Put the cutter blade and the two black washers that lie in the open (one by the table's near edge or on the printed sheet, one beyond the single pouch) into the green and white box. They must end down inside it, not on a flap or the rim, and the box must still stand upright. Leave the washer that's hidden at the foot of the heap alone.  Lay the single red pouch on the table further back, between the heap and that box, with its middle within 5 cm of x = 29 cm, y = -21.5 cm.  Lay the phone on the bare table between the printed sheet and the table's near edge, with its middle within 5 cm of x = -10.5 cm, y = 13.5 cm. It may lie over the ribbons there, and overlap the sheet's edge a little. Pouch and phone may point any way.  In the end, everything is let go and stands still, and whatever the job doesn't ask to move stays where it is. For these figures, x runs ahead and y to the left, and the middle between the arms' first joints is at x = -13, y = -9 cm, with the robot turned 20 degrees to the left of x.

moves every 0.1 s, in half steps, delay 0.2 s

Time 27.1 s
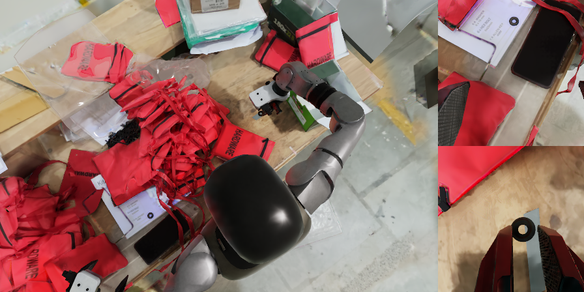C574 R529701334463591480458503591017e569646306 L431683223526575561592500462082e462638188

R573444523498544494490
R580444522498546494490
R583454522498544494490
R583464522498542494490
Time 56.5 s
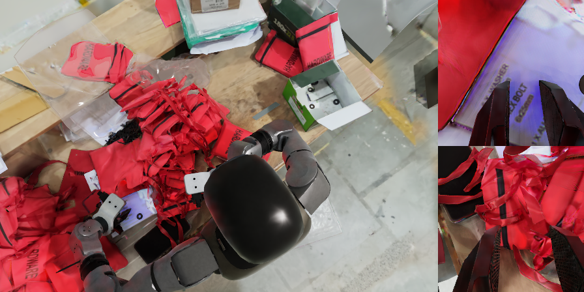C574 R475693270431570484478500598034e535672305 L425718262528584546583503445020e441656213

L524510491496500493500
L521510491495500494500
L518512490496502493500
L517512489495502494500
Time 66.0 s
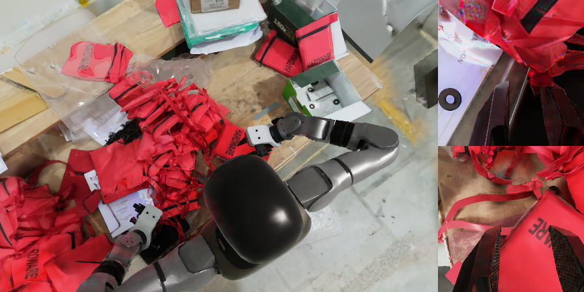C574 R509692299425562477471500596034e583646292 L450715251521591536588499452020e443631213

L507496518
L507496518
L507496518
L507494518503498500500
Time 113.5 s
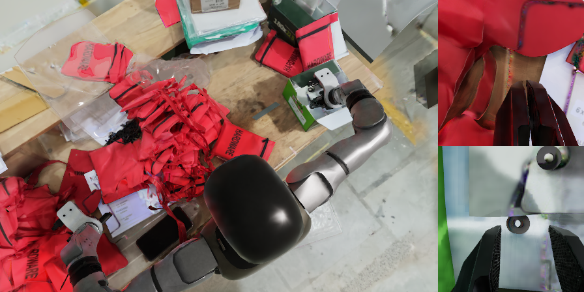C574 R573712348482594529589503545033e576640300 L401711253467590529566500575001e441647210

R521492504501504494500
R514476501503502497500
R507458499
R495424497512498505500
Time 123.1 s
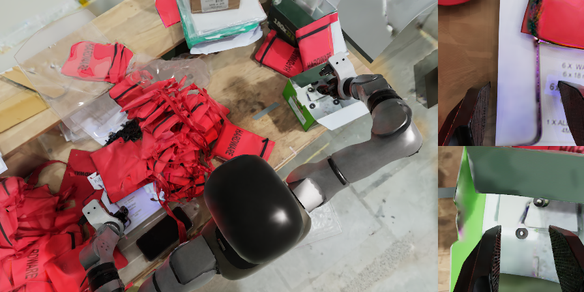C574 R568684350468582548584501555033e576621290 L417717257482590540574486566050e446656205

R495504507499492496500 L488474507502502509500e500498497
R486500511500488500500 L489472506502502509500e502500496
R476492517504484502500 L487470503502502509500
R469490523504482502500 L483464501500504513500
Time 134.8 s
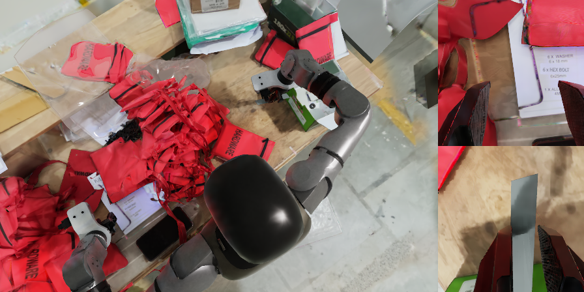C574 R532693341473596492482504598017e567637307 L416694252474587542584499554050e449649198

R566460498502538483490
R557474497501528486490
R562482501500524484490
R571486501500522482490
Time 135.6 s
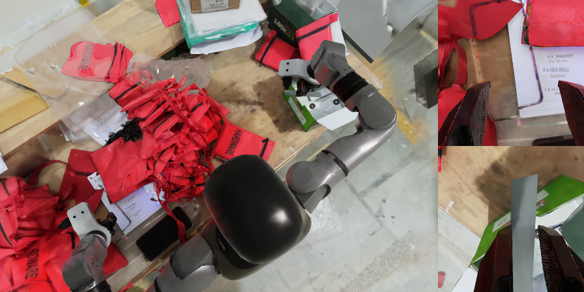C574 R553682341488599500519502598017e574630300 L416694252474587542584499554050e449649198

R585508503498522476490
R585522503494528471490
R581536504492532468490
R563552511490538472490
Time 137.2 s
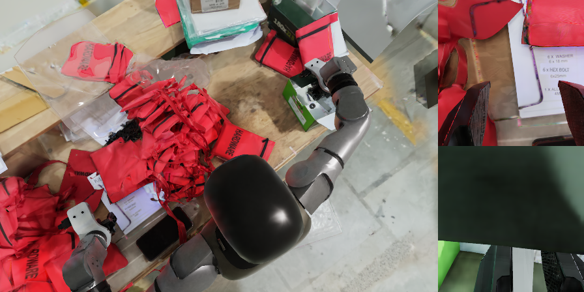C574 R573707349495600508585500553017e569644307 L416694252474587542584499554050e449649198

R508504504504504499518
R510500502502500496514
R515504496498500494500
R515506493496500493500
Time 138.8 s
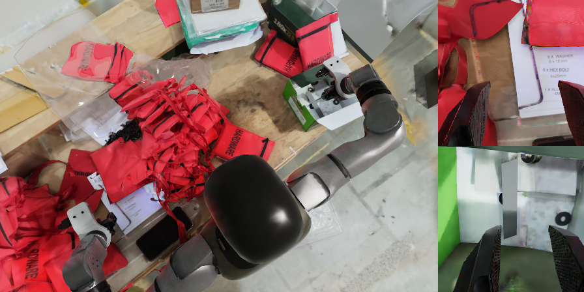C574 R576692346485594530585497552033e576627295 L416694252474587542584499554050e449649198

R489470496521498519500
R497488497509502511500
R500498500504504505500
R501496502
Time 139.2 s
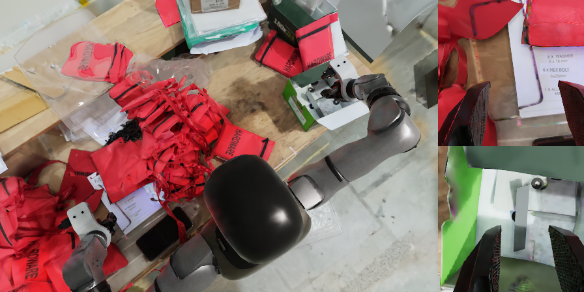C574 R573687345473587541584500555033e574619291 L416694252474587542584499554050e449649198

R504494505
R505494503
R505496503
R505498503
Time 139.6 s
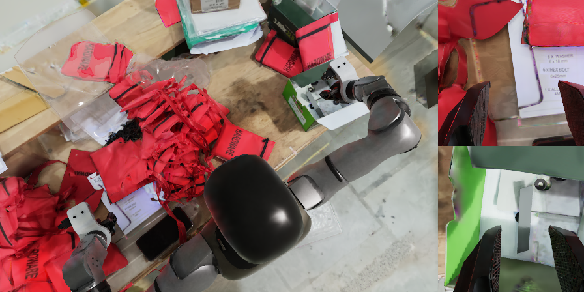C574 R572687345472587542584501554033e574618291 L416694252474587542584499554050e449649198

hold
hold
hold
hold
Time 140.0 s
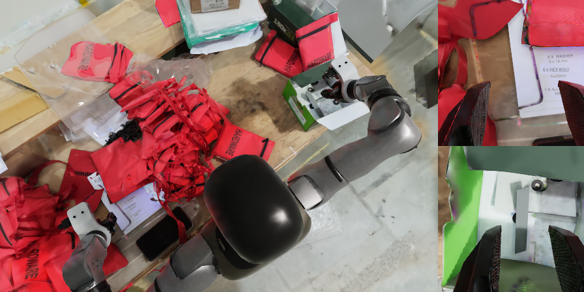C574 R573686345473586543585500553033e574618291 L416694252474587542584499554050e449649198

R488496510504498502500
R478490521508496501500
R456482538520490502500
R443478547524486501500
R445484540523486502500
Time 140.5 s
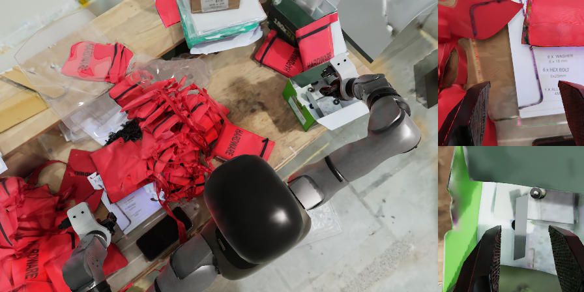C574 R571684349472584547584497554033e574619291 L416694252474587542584499554050e449649198

R441484538529486497505e513516497
R437482536536484494505e513516497
R438494519537482488507
R453508502536482481500
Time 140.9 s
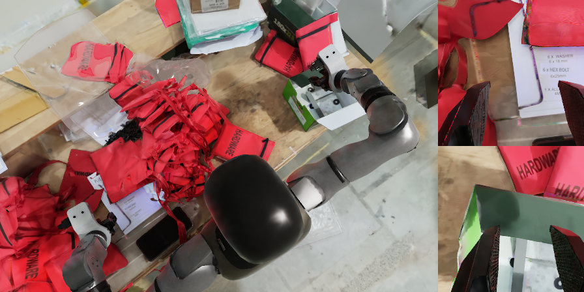C574 R560680357467573560580487559037e575620291 L416694252474587542584499554050e449649198

R451508488538480480506
R453510477536478478500
R460514460534478475506
R465516454532478473500
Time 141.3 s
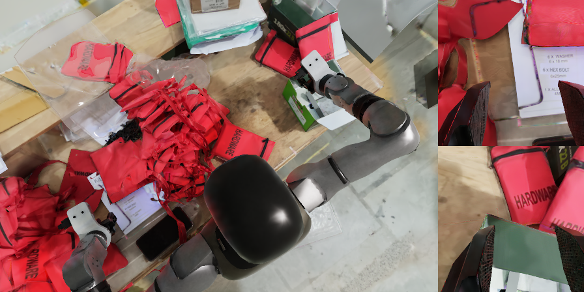C574 R554682357471563572572464560044e576621291 L416694252474587542584499554050e449649198

R469522443530476473506
R471524436527476473500
R474528431524474475506
R475530425521472475500
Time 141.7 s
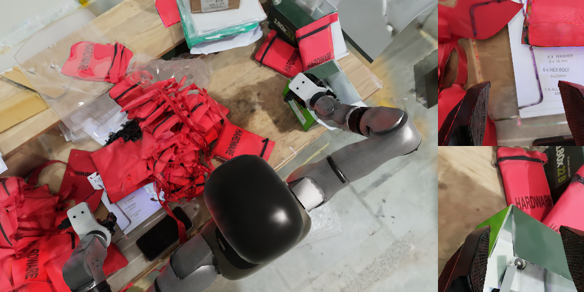C574 R551685349474554580557441558051e576621291 L416694252474587542584499554050e449649198

R478534422521470475506
R478534420521468475500
R481534417521466475506
R481532417521464475505
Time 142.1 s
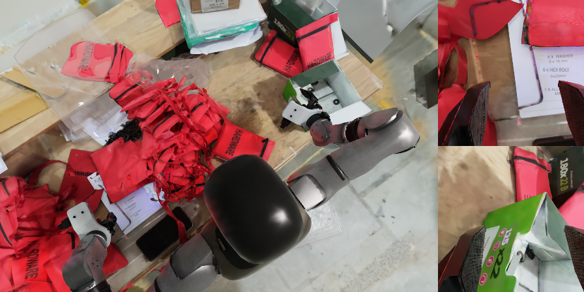C574 R550691337470547583537426555058e577625293 L416694252474587542584499554050e449649198

R480532418521462478506
R480530418519460479500
R479526421519460482506
R479524424520458484500
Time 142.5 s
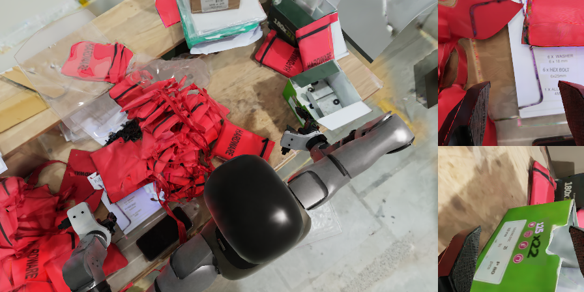C574 R548697325460542582514415551065e580633294 L416694252474587542584499554050e449649198

R476524429518458488500
R480522434518456488500
R479520437517456489500
R478518438516456492500
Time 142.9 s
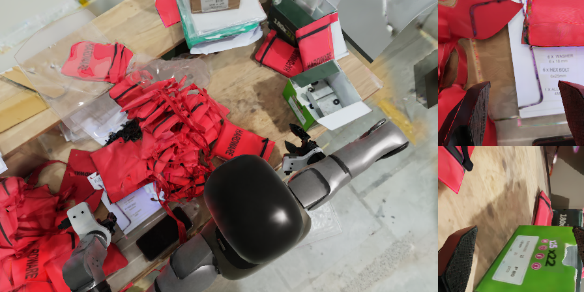C574 R545701314445537575495409541069e582641293 L416694252474587542584499554050e449649198

R476518439516456494500
R477516444515456496500
R483510457509468498500
R484508461504472499500
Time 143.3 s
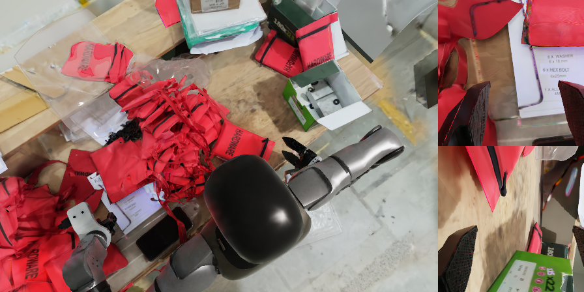C574 R542704307430532564481405526069e583646291 L416694252474587542584499554050e449649198

R484506464503474500500e505508488
R482506463504474502500e507510486
R484502471503480503500
R481500477502482506500
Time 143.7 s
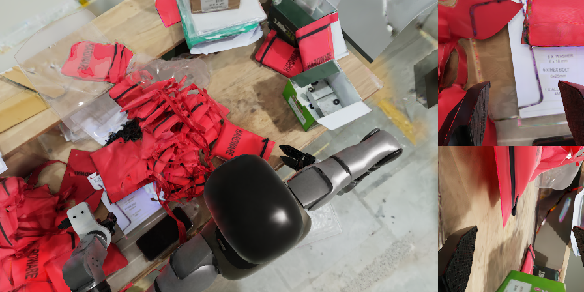C574 R541706302422531554475405519069e583648291 L416694252474587542584499554050e449649198

R484502474500482503500
R483502473501480504500
R484502471500480503500
R486504470498482504500
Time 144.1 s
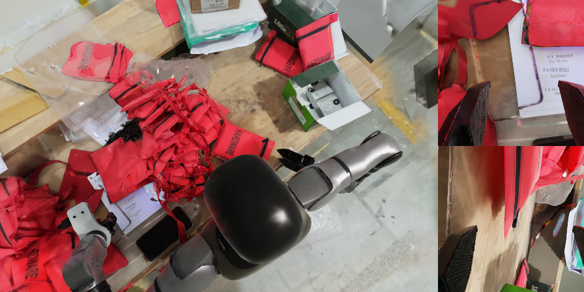C574 R539707301417529547474404512069e584649290 L416694252474587542584499554050e449649198

R487502475495488504500
R491500479495494504500
R493498482495496504500
R493498482495498504500
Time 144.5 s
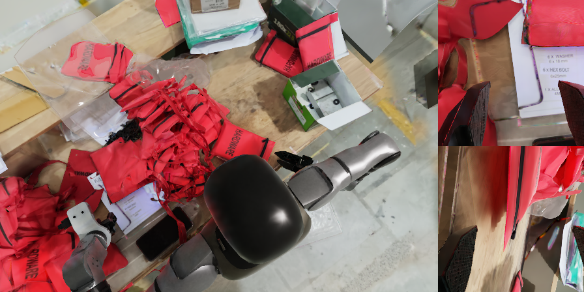C574 R538708299414528542473404509069e583650290 L416694252474587542584499554050e449649198

R493498482495498504500
R492496484495498504500
R493496488
R495498491
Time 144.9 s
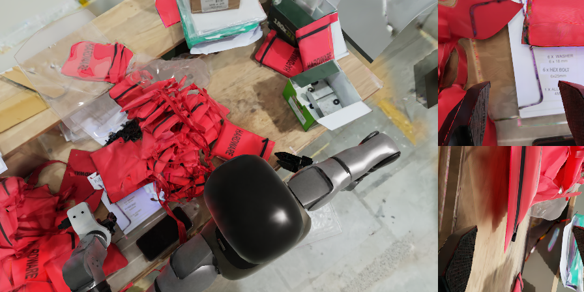C574 R538708298413528541474404509069e583650290 L416694252474587542584499554050e449649198

R499500496
hold
hold
hold
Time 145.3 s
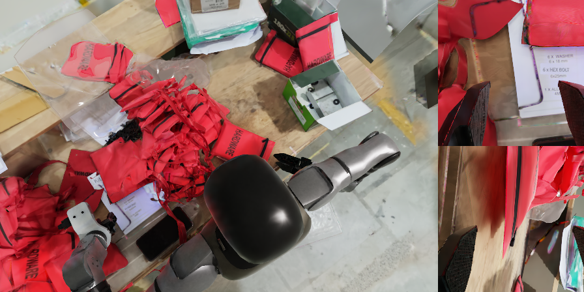C574 R537707297413527540475404510069e583650290 L416694252474587542584499554050e449649198

R488500505
R478500511
R458500519
R448498525
R448496525500500500492
R458496521500500500492
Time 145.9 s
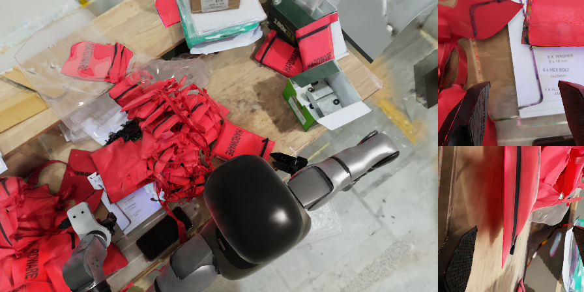C574 R532708299413528540474404511069e583651291 L416694252474587542584499554050e449649198

R471496516501500502479
R479496512501500502483
R488496510501500502460
R491496508501500502460
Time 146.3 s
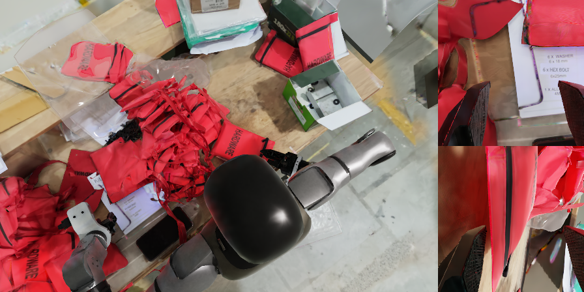C574 R527708301413529540473404512047e582651292 L416694252474587542584499554050e449649198

R495496507501502502466
R495496507501502502486
R495496507501500502493
R497498505
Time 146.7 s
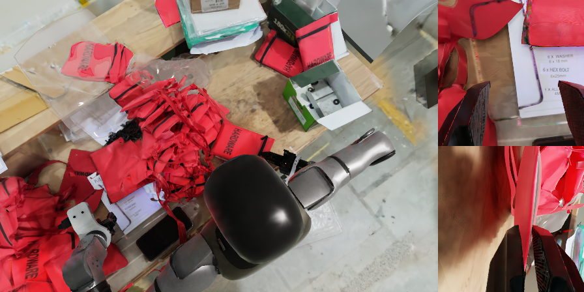C574 R526707302413529540474404512005e582652292 L416694252474587542584499554050e449649198

R498498504
hold
R500486503
R500472503
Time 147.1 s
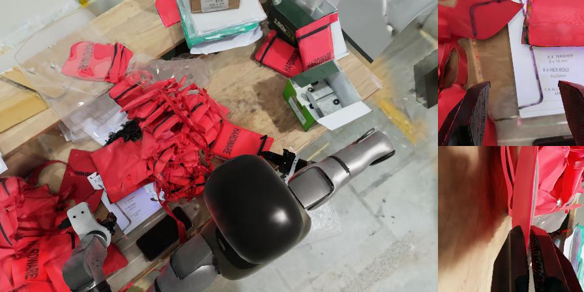C574 R526707302412528540475404511004e582651292 L416694252474587542584499554050e449649198

R498450501
R497434500
R496450498
R495474497
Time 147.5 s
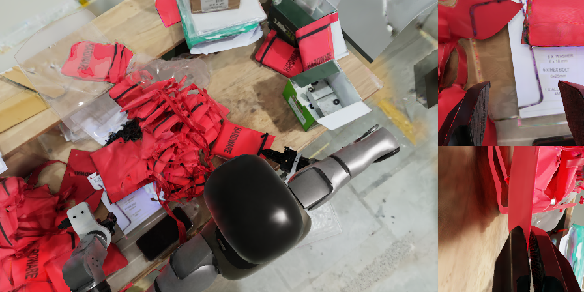C574 R526700303413529540473404510003e582646293 L416694252474587542584499554050e449649198

R496492498
R499494498
R499496498
hold
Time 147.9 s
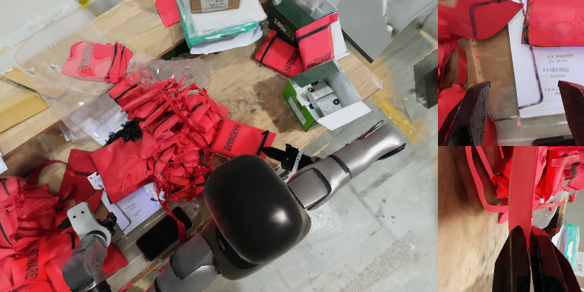C574 R525697303413528539474404511003e582642293 L416694252474587542584499554050e449649198

hold
hold
hold
R507498502501506502498
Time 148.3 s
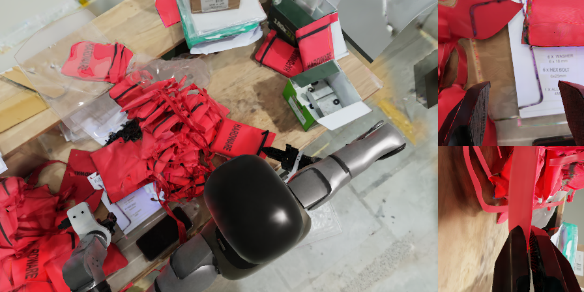C574 R526697303413528540474404511003e582642293 L416694252474587542584499554050e449649198

R517494504501510504498
R534488513502520509498
R546484522502528512498
R553484537503534513498
R548482546506536516498
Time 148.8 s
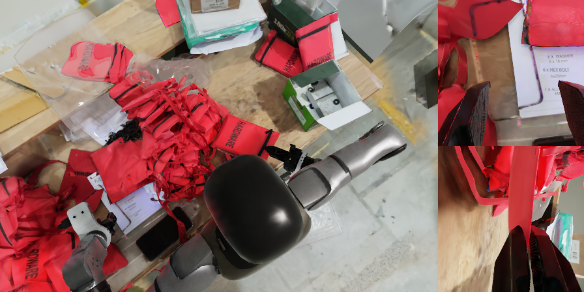C574 R530695304415522549481403512003e582642293 L416694252474587542584499554050e449649198

R532486564508536516498
R518490579510538515498
R508496561505526509498
R497504562504520505498
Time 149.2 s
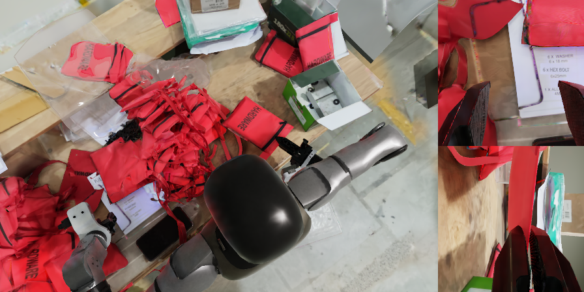C574 R536692314426513566493401511003e582643292 L416694252474587542584499554050e449649198

R486512568503518500498
R482514579503520500498
R483522581498518494498e497530503
R485530582497518490498e494532502
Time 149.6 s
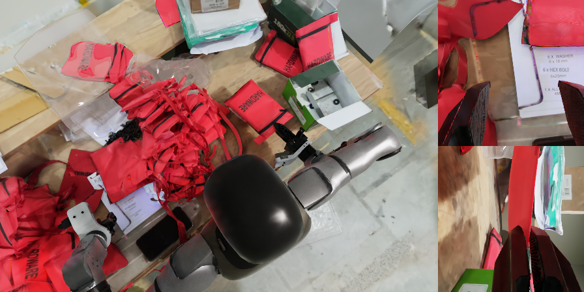C574 R533693324435510575498401511003e581647294 L416694252474587542584499554050e449649198

R482528582497516490498
R488532583494518484498
R497542578489520480498
R503534560490516485498
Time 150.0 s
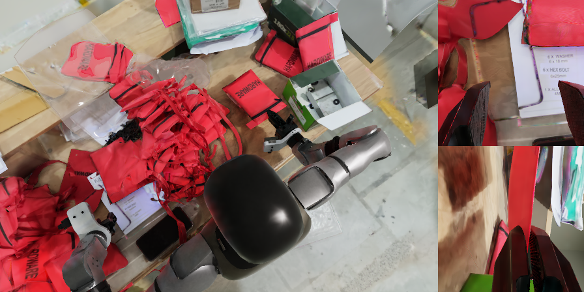C574 R530700337443518580493402516003e580652295 L416694252474587542584499554050e449649198

R506522545493512488498
R508512535495508491498
R503504526499506496514
R504502517500504497510
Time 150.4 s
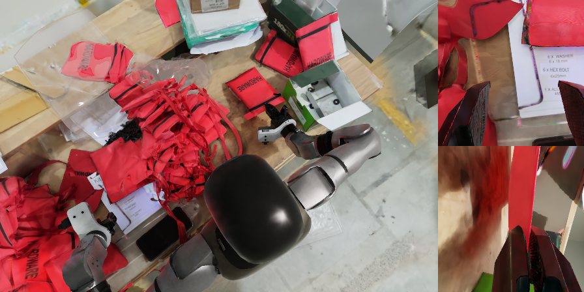C574 R530705344450527582487404523003e578655297 L416694252474587542584499554050e449649198

R503500513500502497506
R499492511
R497492513
R497490513
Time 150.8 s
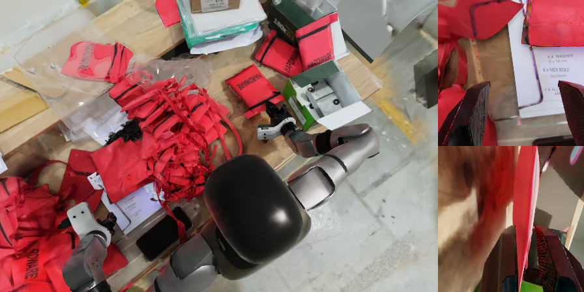C574 R531707344452530583485405526013e577655297 L416694252474587542584499554050e449649198

R499494511504500502540
R499500506503500500540
R505502493503500500540
R508500481501500502530
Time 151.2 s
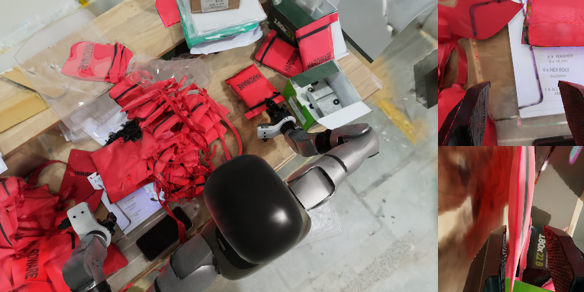C574 R532707346453529583485404525045e577655297 L416694252474587542584499554050e449649198

R520498461500500500518
R525496448500498500507
R518498462
R513488469
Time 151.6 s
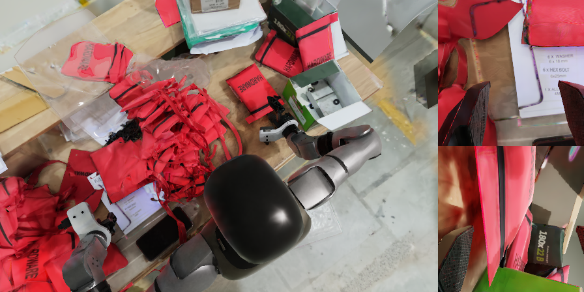C574 R535707341453529584485404524075e579654296 L416694252474587542584499554050e449649198

R513476469
R513454469
R508438475
R502452483
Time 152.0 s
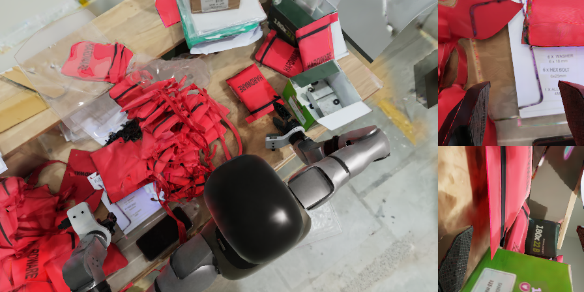C574 R538702336452528583485404523075e581649294 L416694252474587542584499554050e449649198

R497480487
R496500493
R502504496
R502504496
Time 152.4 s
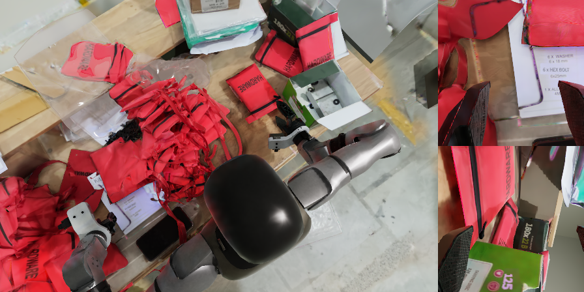C574 R538696334452527583486404523075e581643294 L416694252474587542584499554050e449649198

R502504496
R502504496
R502502496
R502502499
hold
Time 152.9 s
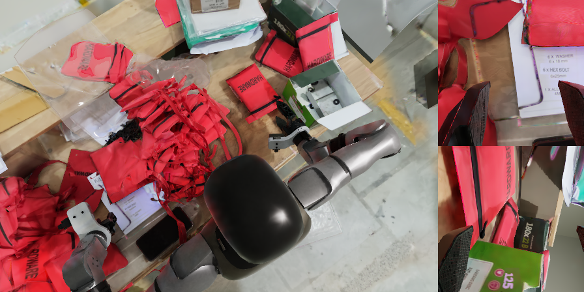C574 R538696334452528583485404523075e581643294 L416694252474587542584499554050e449649198

hold
hold
hold
hold
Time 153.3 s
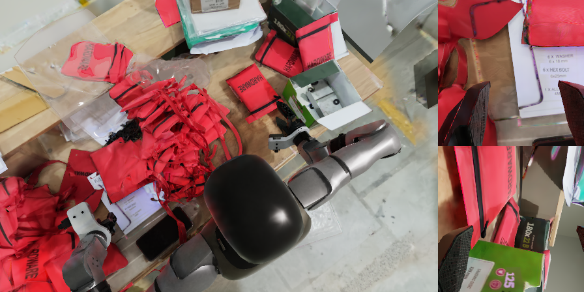C574 R538696334452528583485404524075e581643294 L416694252474587542584499554050e449649198

hold
hold
hold
hold
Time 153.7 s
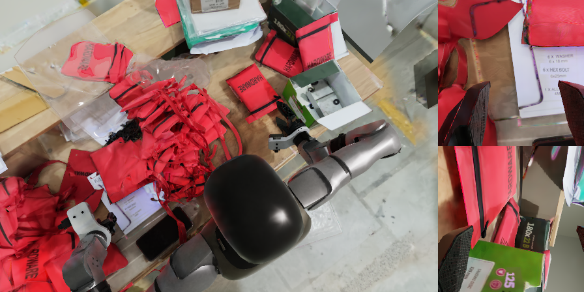C574 R538696334452528583485404524075e581643294 L416694252474587542584499554050e449649198

hold
hold
hold
hold
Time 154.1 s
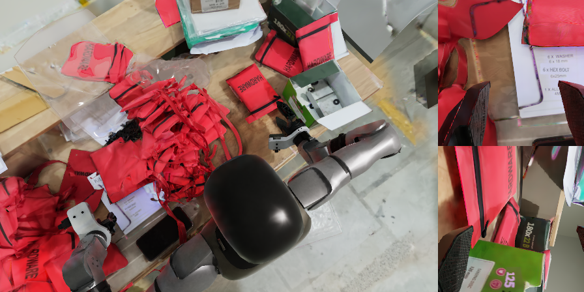C574 R538696334452528583485404524075e581643294 L416694252474587542584499554050e449649198

done
